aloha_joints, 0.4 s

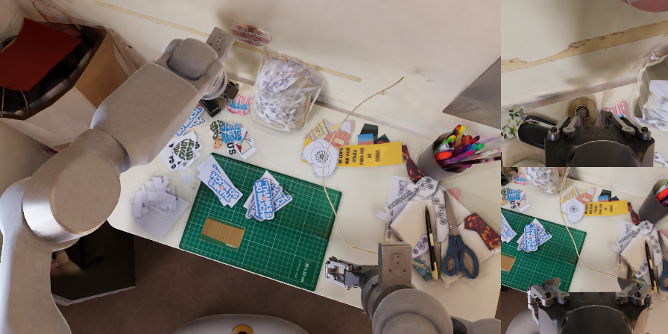R joints 35 19 -89 142 143 -14 70, 321 -215 171, 34 0 -94, 2 -100 0, 94. L joints -20 -87 116 -39 -131 40 6, 695 42 18, 26 -16 -95, -51 -86 0, 27. Camera 267 -24 1103, 22 1 -97, 3 -100 0
[-0.353, -1.519, 2.017, -0.683, -2.288, 0.696, 0.104, 0.27, 0.610, 0.340, -1.550, 2.483, 2.498, -0.249, 1.222, 0.93]

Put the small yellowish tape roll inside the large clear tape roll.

[-0.325, -1.529, 2.021, -0.650, -2.281, 0.691, 0.115, 0.26, 0.610, 0.340, -1.549, 2.483, 2.498, -0.249, 1.222, 0.93]
